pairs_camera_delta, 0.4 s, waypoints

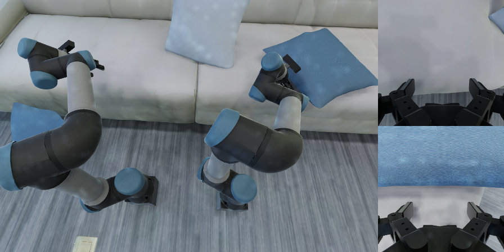R 495 -222 991, 58 13 80, 41 81 -42, 85. L -459 -272 953, 51 6 86, 85 -23 -48, 85. Camera 1214, 0 -46 -89

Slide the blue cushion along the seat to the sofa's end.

R: position x=+59 y=-71 z=+35 rotation rx=+0.1 ry=+3.2 rz=+6.3 | L: position x=-162 y=+45 z=+13 rotation rx=-5.7 ry=-6.5 rz=-16.2
